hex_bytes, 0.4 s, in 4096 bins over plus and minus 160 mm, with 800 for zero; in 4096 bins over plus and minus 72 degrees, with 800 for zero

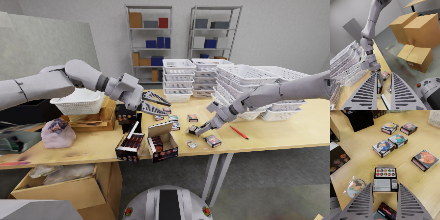R 222 533 651, -49 81 32, 56 1 83, 67. L 7 277 475, 89 45 7, -20 53 -82, 36. Base. Camera 581, 0 51 86, 100 -1 0

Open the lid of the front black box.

7807F08528078378077D0800800800800800800B36800800800
